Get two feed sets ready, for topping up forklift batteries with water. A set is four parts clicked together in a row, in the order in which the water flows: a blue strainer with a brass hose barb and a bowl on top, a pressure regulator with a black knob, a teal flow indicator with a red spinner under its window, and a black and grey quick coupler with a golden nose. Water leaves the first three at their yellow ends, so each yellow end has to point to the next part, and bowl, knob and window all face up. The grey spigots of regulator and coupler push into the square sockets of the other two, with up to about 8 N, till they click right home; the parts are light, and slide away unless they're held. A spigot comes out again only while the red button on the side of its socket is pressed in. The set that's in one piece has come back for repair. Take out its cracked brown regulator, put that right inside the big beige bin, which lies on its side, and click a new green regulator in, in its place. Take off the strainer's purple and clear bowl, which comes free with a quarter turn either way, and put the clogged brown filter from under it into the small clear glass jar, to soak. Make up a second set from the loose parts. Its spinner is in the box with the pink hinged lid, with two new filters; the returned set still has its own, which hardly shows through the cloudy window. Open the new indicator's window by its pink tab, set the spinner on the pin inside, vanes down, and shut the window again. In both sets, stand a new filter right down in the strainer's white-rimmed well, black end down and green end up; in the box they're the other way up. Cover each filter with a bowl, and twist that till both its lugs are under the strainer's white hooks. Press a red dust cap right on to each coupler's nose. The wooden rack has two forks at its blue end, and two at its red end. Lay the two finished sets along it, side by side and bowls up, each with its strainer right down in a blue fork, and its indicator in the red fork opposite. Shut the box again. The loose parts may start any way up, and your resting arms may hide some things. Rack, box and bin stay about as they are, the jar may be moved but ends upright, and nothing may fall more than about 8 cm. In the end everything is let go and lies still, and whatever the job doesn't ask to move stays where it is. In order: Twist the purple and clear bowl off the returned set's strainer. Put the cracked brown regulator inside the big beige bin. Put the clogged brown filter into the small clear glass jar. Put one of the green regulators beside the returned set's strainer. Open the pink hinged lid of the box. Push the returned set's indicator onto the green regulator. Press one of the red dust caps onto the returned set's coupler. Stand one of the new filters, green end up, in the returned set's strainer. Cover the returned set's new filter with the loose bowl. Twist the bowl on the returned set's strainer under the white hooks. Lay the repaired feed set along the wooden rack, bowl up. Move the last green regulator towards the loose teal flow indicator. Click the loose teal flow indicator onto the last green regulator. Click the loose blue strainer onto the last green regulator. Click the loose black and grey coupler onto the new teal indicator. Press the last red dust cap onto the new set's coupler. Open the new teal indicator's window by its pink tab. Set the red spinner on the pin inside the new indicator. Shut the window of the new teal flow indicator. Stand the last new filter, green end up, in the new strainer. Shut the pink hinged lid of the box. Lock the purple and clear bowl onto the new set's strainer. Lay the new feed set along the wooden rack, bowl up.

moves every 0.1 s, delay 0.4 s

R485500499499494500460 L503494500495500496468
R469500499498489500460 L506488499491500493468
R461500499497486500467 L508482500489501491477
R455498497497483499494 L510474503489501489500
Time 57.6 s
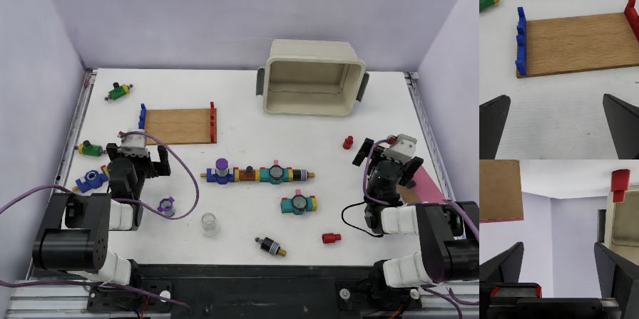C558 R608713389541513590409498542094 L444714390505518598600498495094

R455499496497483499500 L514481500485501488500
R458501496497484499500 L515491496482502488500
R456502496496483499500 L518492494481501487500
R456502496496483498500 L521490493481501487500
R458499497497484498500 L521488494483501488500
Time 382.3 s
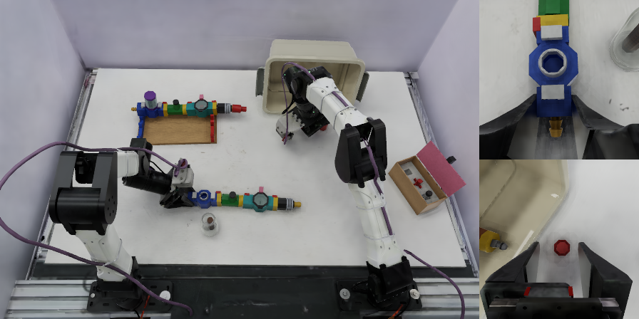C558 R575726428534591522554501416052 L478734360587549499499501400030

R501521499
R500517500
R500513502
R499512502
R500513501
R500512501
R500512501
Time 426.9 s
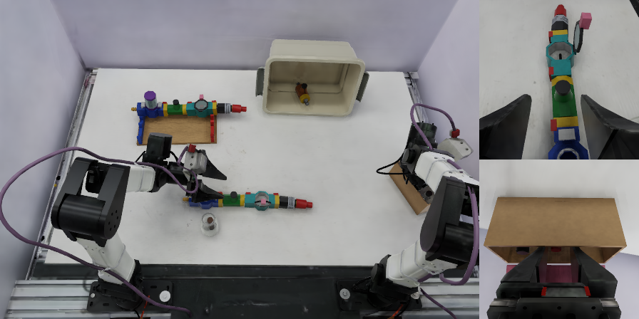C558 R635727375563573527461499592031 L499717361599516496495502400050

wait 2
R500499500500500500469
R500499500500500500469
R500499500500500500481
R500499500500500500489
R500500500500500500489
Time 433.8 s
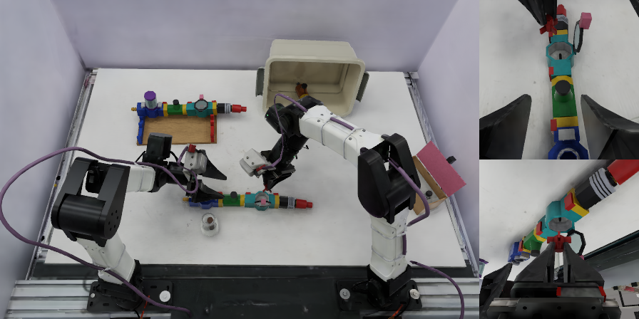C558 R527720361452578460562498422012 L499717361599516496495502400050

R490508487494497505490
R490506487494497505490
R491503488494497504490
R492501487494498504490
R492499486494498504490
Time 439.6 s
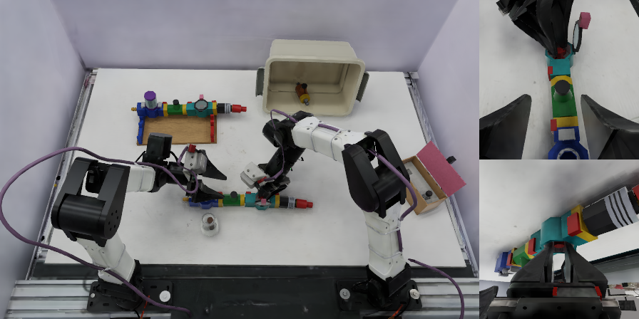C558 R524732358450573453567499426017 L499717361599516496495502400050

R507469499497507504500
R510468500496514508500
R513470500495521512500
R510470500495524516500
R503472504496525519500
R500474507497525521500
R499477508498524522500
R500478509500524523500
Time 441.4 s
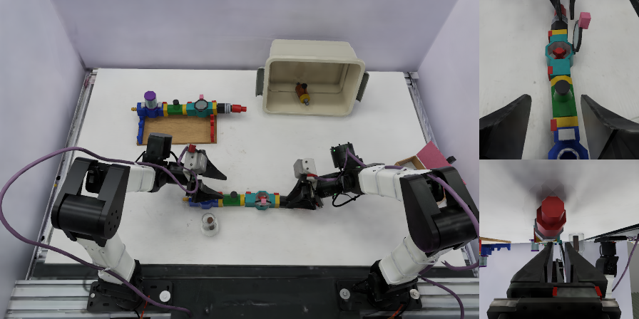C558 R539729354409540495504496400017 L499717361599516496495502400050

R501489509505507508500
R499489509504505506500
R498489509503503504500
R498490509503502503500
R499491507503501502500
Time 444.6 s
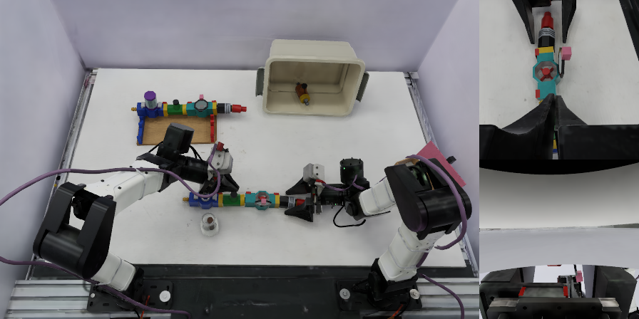C558 R539735357404526509490498401059 L510706354593537494493502400000

R501502502 L517496492501491516500
R501503501 L514494495502493511500
R501503500 L510498500502492509500
L507503503501492509500
L509502502502493508500
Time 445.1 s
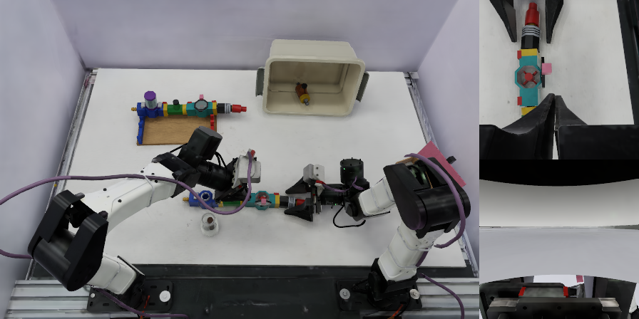C558 R539735357404525510490500401059 L518706347584554496495499400000

L511500501502495507500
L509499502502495505500
L508498504502495504500
L509497503502496504500
L510497502503496504500
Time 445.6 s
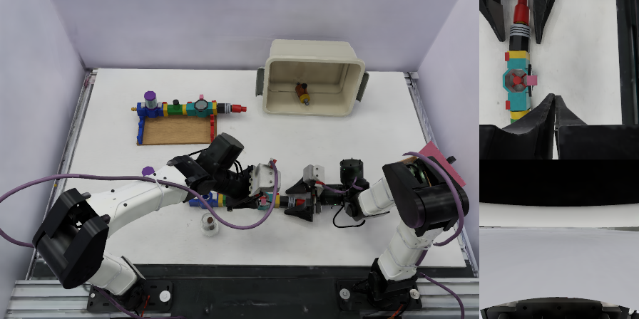C558 R539735358404526510490501401059 L523708342576565498499499400000

L509495503503497503500
L506494505503497501500
L504493507502497500500
L504492508502497499500
L505492507502497499500
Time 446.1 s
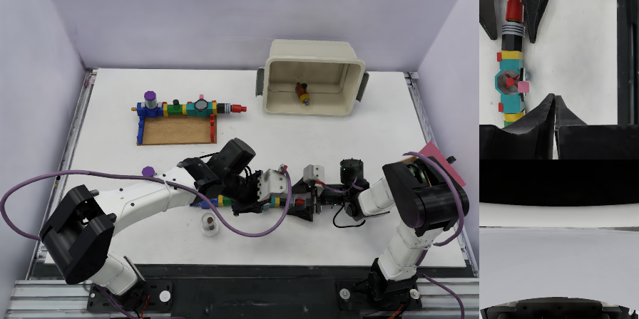C558 R539735358404526510490501401059 L525710341572569499500499400000

L505492507502497499500
L504493506502498499500
L503496504
L501499501
L501500500
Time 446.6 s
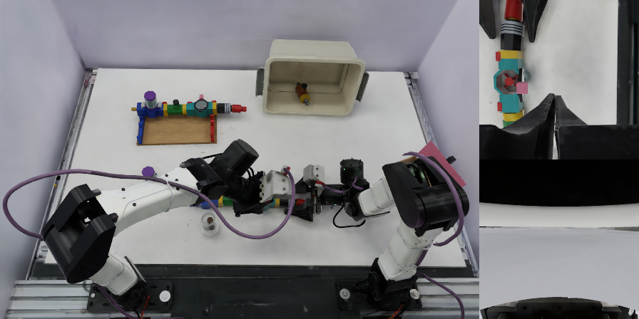C558 R539735358404526510490501401059 L525710341571570501502499400000

hold
hold
R500500500500501500460
R500500500500500500460
R500500500500500500460
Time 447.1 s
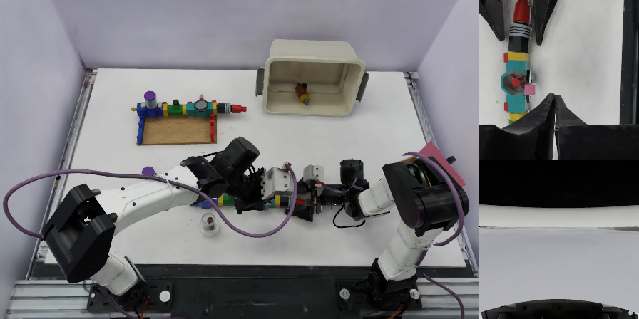C558 R539735358404526510490500401059 L526709343571570503503501400000

R499499501500500500470
R499499501500500500470
R499499501500500500470
L500510500
L501520500
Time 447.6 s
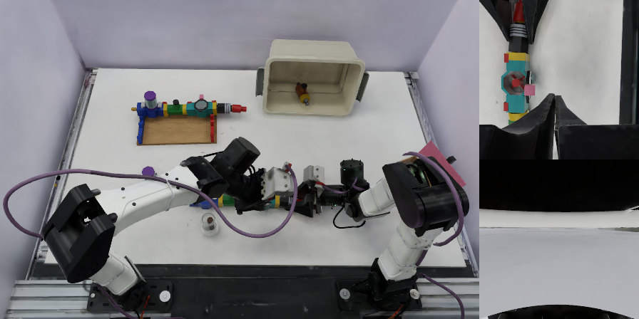C558 R540736357404526510489501401032 L526709342571570503503501400000

L500531500
L498540498
L497537504
L499529512
L501513523
L500503529502501498500
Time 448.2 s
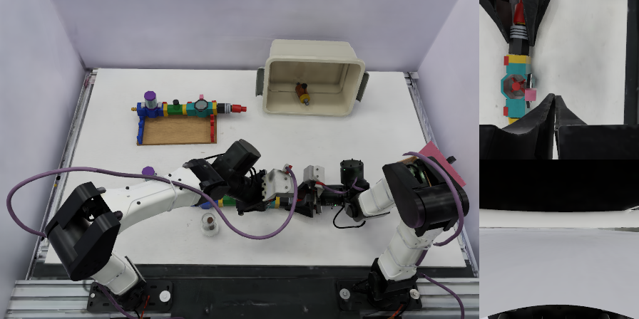C558 R540736357404526510489501401032 L527713343571570503503501400000

L499499535502501497500
L501495538502502496500
L500506532500503498500
L498516527499504499500
L497523517498504500500
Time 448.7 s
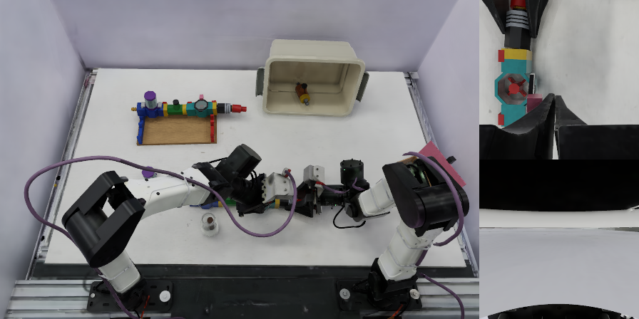C558 R540736357404526511489500401032 L527722348570572503505500400000

L497524510499504499500
L499514506500503498500
L501505504501503496500
L498505501
L496505500
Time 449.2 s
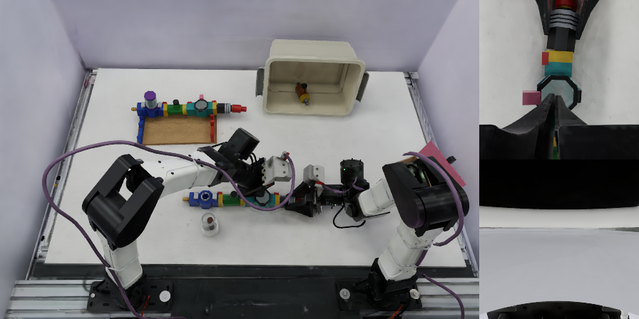C558 R540736358404526511489500401032 L527726360570572504505500400000

L495505499
L495500499
L495495498
L496491497
L497488495
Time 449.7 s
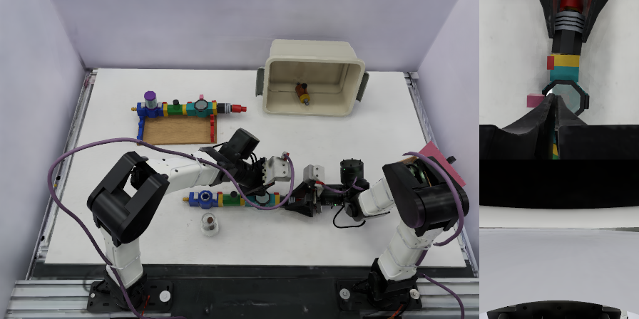C558 R540736358404526511489500401032 L528727362571570504503502400000

L497485496
L498482496
L498480497
L499477498
L500477499
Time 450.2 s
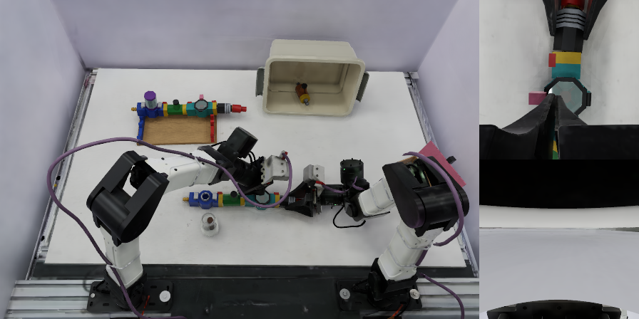C558 R540736358404526511489500401032 L527727362571570503503501400000

L500477500
L501479500
L501481500
L501481500
L501481500502500498500
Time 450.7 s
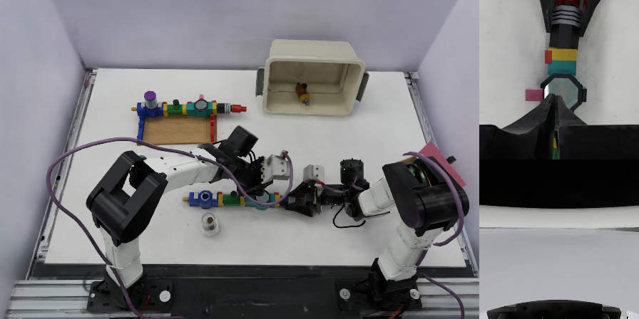C558 R540736358404526511489500401032 L527726361570571501503499400000

L501483501502500498500
L501488500
L500497499
L499504498
L499505499
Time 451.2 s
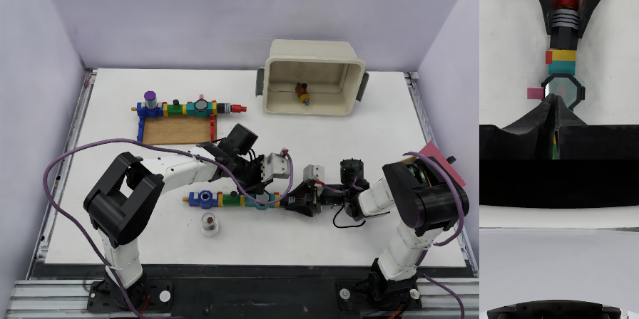C558 R540736358404526511489500401032 L527722361571570503503501400000

L499504499
L499504499
L499504499
L499504500
L499504500
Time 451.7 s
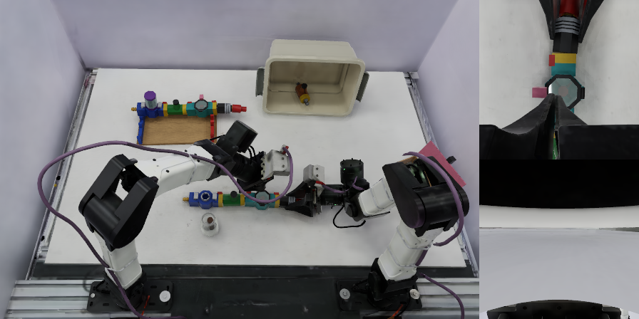C558 R540736358404526511489500401032 L527720361572570503503501400000

L499504500
L499504499
L499504499
L499504500
L499504500
L499503499
L499503499
L500503500
L499503500
L500503499
L500501500
hold
hold
R500500500500500500522
R500500500500500500522
R500500500500500500520
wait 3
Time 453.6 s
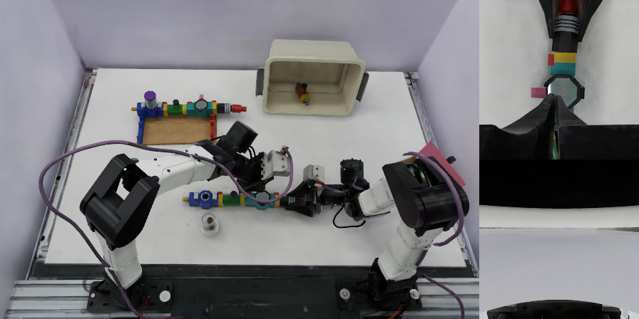C558 R540736358404526511489500401041 L527721361571570503503501400000

hold
R502482500
R503465499
R508458500496507498500
R514464498490514495500
R522483494481520493500
R528497495475525491500
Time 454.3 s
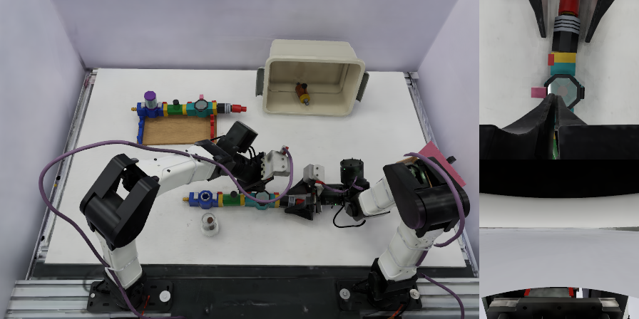C558 R540733358404526511489501401052 L527721361571570503503501400000

R532502497473527490500
R534503499474528490500
R536502500475529491500
R537504499476529492500
R538506498476529492500
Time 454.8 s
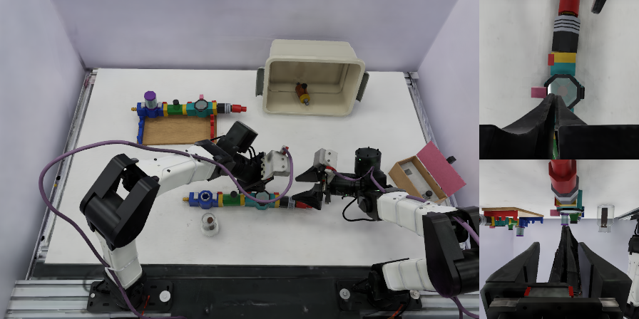C558 R544716359407528524475500403052 L527721361571570503503501400000

R539506498477529493500
R539506499478529493500
R540506498479529493500
R540506498480529494500
R541506498481530494500
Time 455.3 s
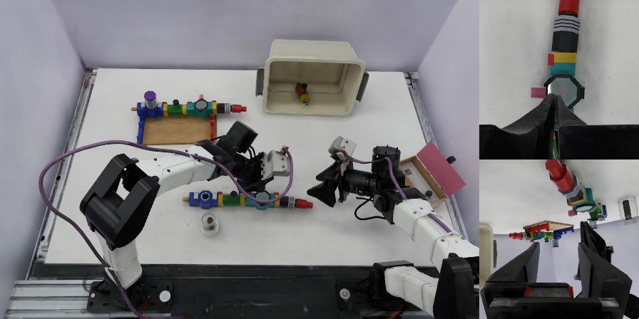C558 R555711360420541544447485417052 L527721361571570502503501400000

R541506498482530495500
R541505498483530495500
R541505498484530495500
R542505498485530495500
R542505497485531495500
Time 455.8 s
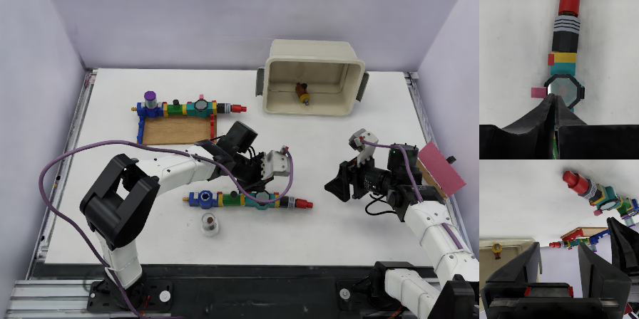C558 R569709362441555559421475444052 L527721361571570503503501400000

R543504497486531495500
R543504497487531495500
R543504497488531495500
R544505497488532495500
R544505497488532495500
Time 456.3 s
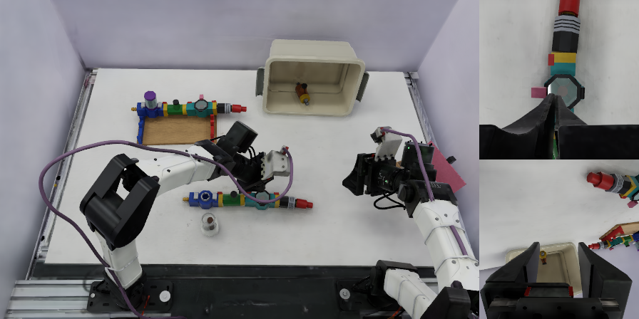C558 R580708363462565566408473473052 L527721361571570503503501400000

R545506498488532495500
R545506497489532495500
R545507496490532495500
R546506496491533494500
R546506496491533494500
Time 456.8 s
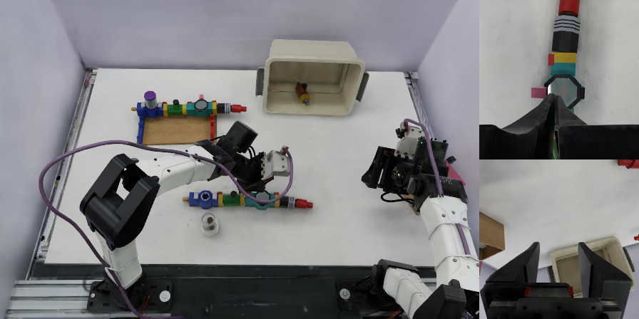C558 R593707364486573567403475507052 L527721361571570503503501400000

R547505496491533493500
R547505495492533493500
R548505494493534492500
R548505494494534492500
R548505494494534491500
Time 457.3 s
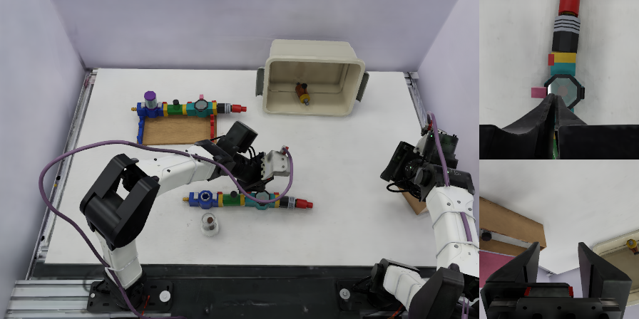C558 R607708365511578561411481540052 L527721361571570503503501400000

R548506495495534490500
R548506495495534489500
R547507495496533489500
R544506496498531488500
R538504497499526489500
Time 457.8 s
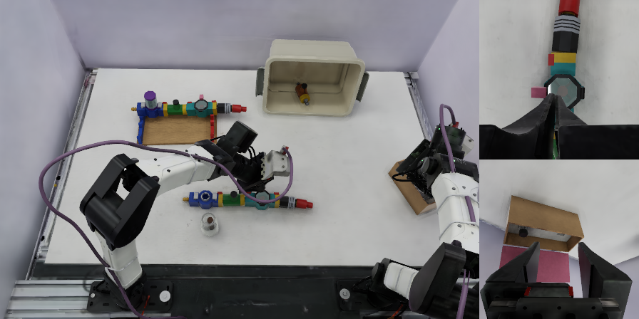C558 R621710366534581548429488569052 L527721361571570503503501400000

R529506497500519490500
R523507497500514491500
R519508497500510492500
R516512495498508493500
R514515493496507495500
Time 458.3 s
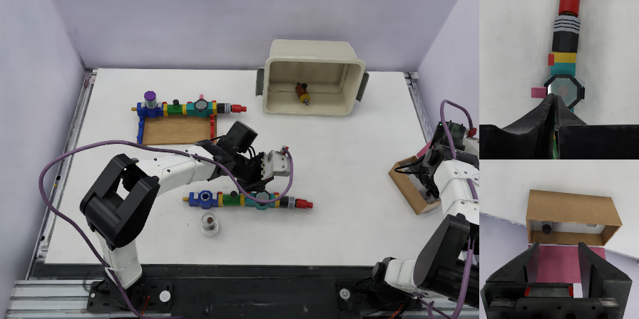C558 R632714366550580532451496587052 L527721361571570503503501400000

R514516492496507495500
R513516492496507495500
R512514491496507495500
R512511492496506495500
R511508492497506495500
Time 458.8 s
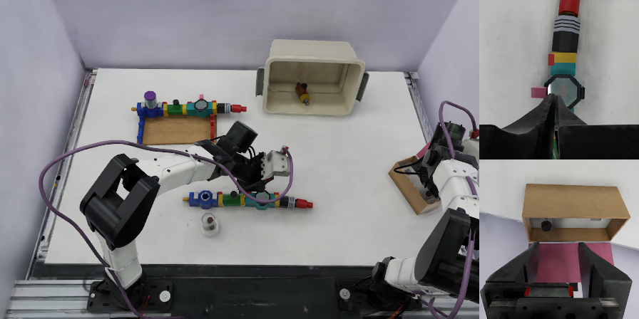C558 R635716367554578531456495590052 L527721361571570503503501400000

R511507491497506495500
R510507490496506495500
R510507490496506495500
R509505491496505496500
R507504493497504497500
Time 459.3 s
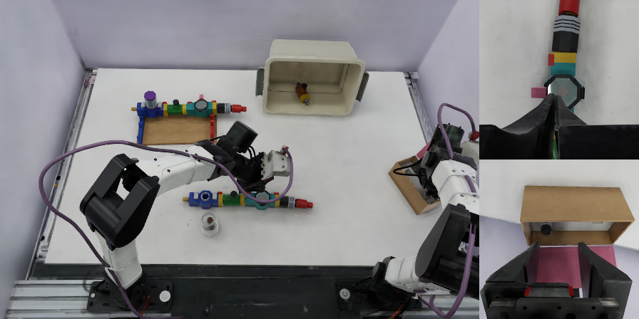C558 R635718368555578531457494590052 L527721361571570503503501400000

R505501496498502497500
R502500498
hold
hold
hold
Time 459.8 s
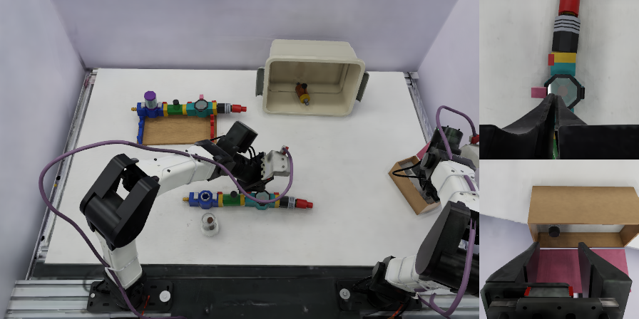C558 R638719366559577526461498592052 L527721361571570503503501400000

hold
R499500501500499501474
R499500501500500501474
R499500501500499501482
hold
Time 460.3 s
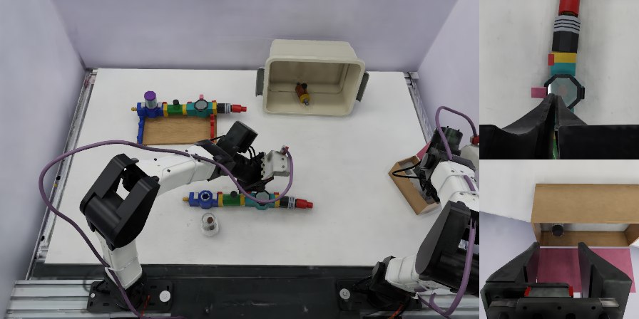C558 R639719365560576525462500593052 L527721361571570503503501400000

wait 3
R499506502
R500510503
R500514503
R500513502
R500511502
R500509503
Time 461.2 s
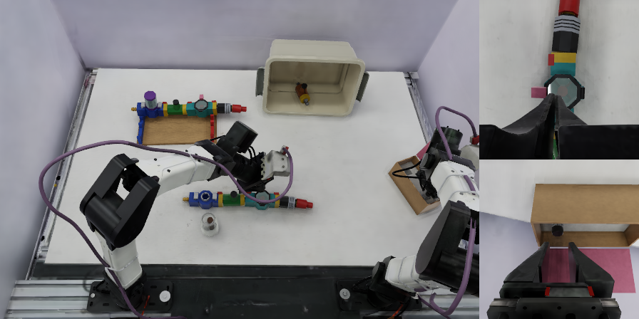C558 R639720365560576525462500592027 L527721361571570503503501400000

R500509502
R500511501
R500510501
R500507501
R500504502
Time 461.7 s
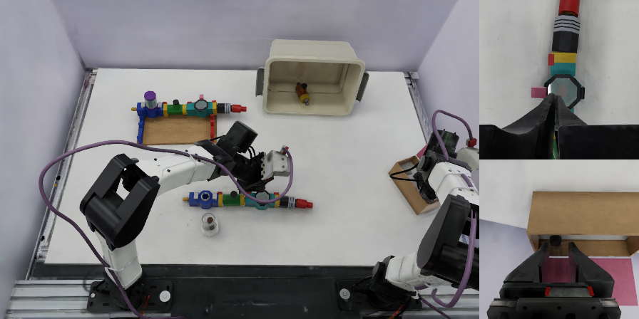C558 R639724366560576525462500592027 L527721361571570503503501400000

R500502501
hold
hold
R500502500
hold
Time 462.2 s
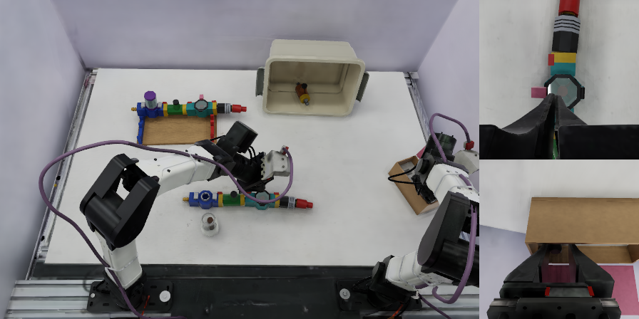C558 R639726366560576525462500592027 L527721361571570503503501400000

hold
hold
hold
hold
hold
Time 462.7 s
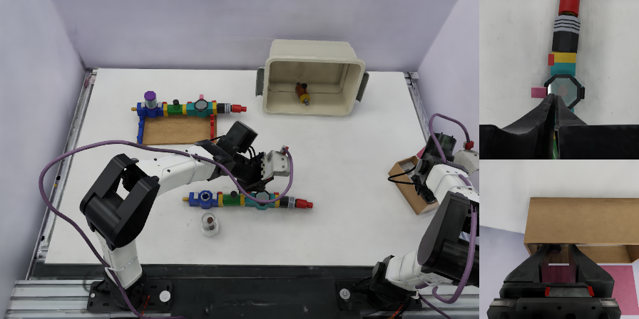C558 R639727366560576526461499592027 L527721361571570503503501400000

R500500500500500500474 L500500500500500500540
R500500500500500500474 L500500500500500500540
R499500501501500500483 L500500500500500500540
R498500501501500500486 L500500500500500500522
R499500501501500500486 L500500500500500500518
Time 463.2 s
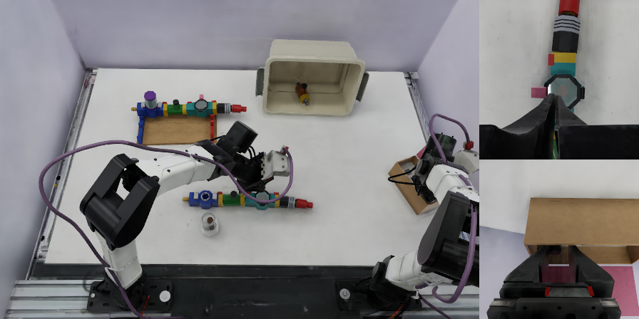C558 R639727366560576525461500592022 L527721361571570503503501400004

R499500501501501500486 L500500500500500500509
hold
hold
hold
R500489500 L498492500494496497500
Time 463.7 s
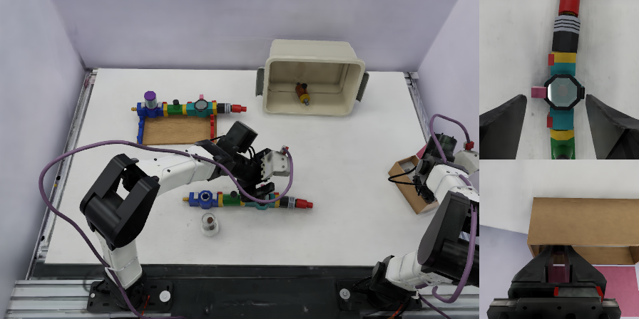C558 R639727366560576525461500592016 L527721361571570503503501400060

R499477500 L496484501489491494500
R499466500 L494476501483487491500
R500456500 L495469500480485488500
R499451500 L497462497478486487500
R497453498 L499456495478486485500
R489452499505498500490 L500454495480488485500
R480453496508496499490 L500454496481489486500
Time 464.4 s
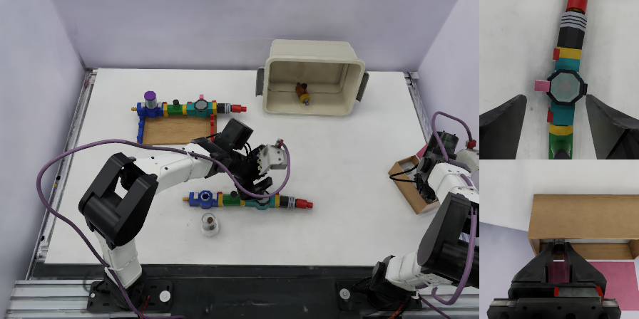C558 R639724366560576525462500593015 L525720363573569504512493401060

R474456495510494499490 L501457496484492487500
R469458497513494500490 L501458496484492488500
R465462498514494501490 L500458496485493487500
R464468499514494502490 L500458497485493488500
R460472498514494503490 L498457498486493487500
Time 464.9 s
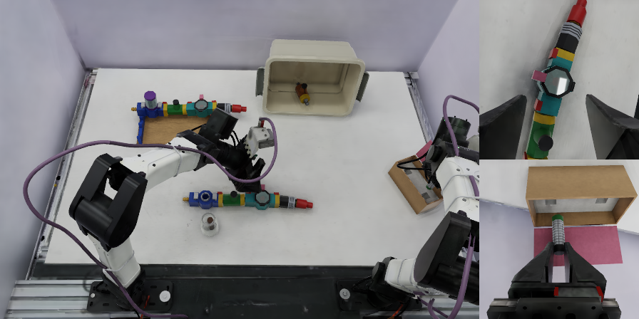C558 R636706367560573533459492591015 L522712365580560504530466411060

R459477497514495503490 L498456498485493487500
R460483496513495504490 L498457497486494487500
R461485495513496505490 L497457498486494487500
R463485495513497505490 L497456498486495487500
R466486495513498504490 L497458499487495487500
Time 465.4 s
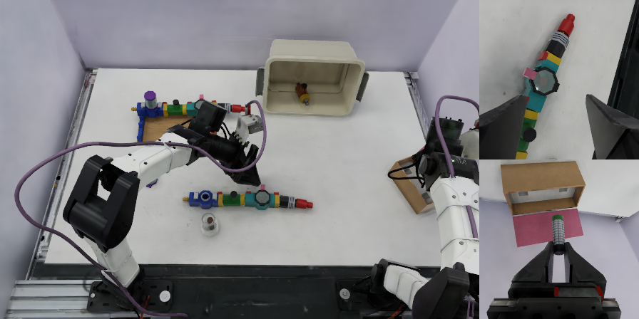C558 R623694369556565552452474584015 L520706366584554504536449421060

R466487496513498505490 L495456500486495487500
R466487497513499506490 L494455500486495486500
R470487498513500506490 L495456500488496486500
R468486500514499507490 L493456500488496486500
R468487500515499508490 L492456499487497486500
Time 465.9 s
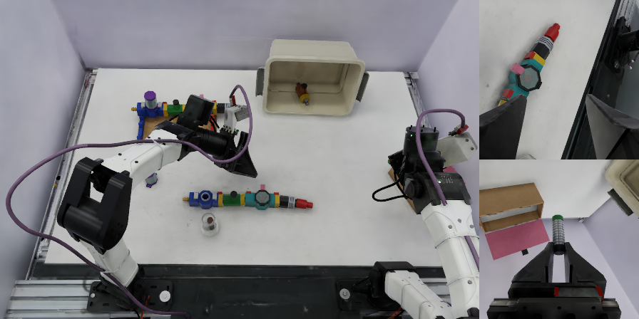C558 R604688369543557570446455571015 L517700367588547504539432437060

R471485502515500507490 L492459499488498487500
R470484503516499509490 L489461499487498487500
R469483505517499510490 L488461500486498486500
R472484504515500510490 L488463499488498487500
R469482504516499511490 L485465500487498487500
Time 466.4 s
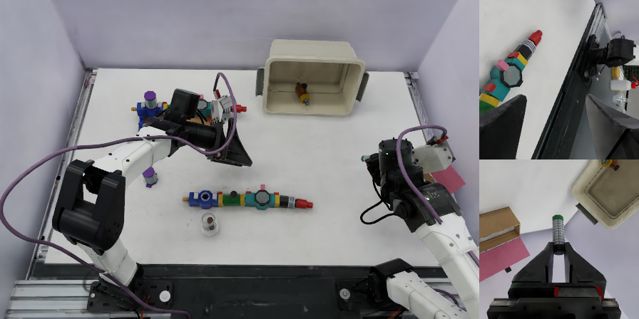C558 R586686368529550582445439557015 L512692370593537506536417458060

R467481505516499513490 L483467498486499487500
R472483505515499512490 L484471497487500488500
R470484506514498514490 L482475497485500487500
R467482506515497515490 L481478497483501487500
R470483505513497513490 L483482496485501488500
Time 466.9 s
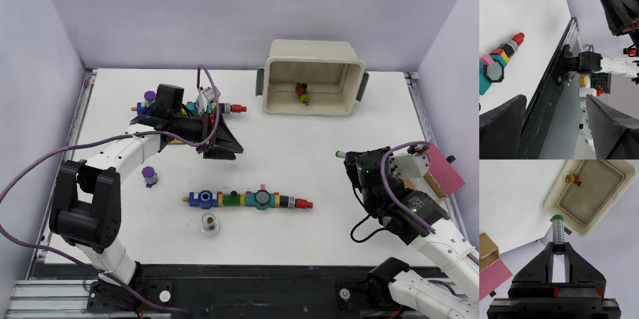C558 R571683368515540590450424542015 L506686373596528507529407477060

R466484505513496515490 L491485497487502489500
R464484507513496516490 L501490496487503490500
R469485506511497515490 L505491496490503492500
R465485505511495516490 L505492497493503494500
R463483505512494519490 L503492496496503495500
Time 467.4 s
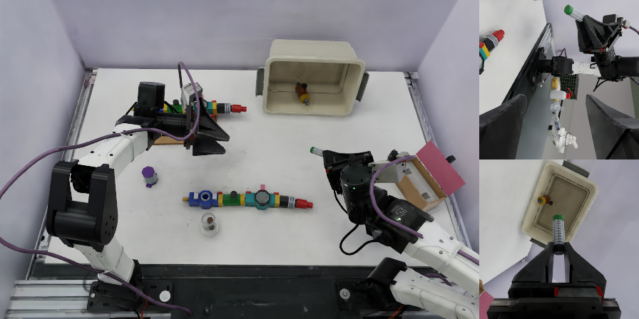C558 R557681368501530595461412528015 L499682376598519509519402494060

R469483504510495516490 L501494495498504496500
R465483504510493518490 L501496494498504497500
R460481504510491520490 L501496494499504498500
R464484502509492518490 L501498495499503498500
R462486500508490518490 L501499496
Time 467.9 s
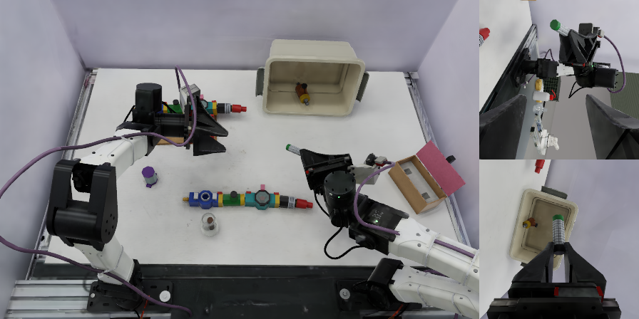C558 R544682368490522597472406519015 L500681377599514509514401502060

R464482500508490519490 L501500498
R465482500508490519490
R473485499506492515490
R477485498506493513490
R480484498505494512490
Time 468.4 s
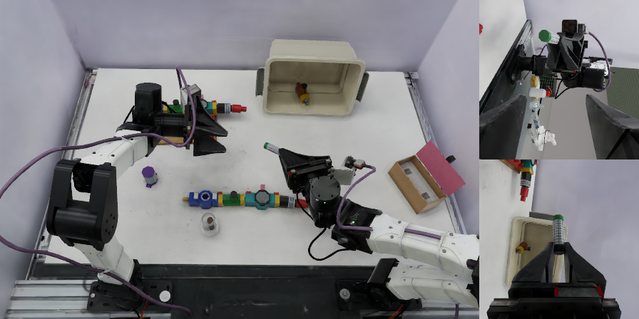C558 R532683369479514597487401511015 L500679376599512507511401503060

R480487498505494511490
R482491498504494509490
R484490498504494509490
R485489498503495508490
R485490498503495507490
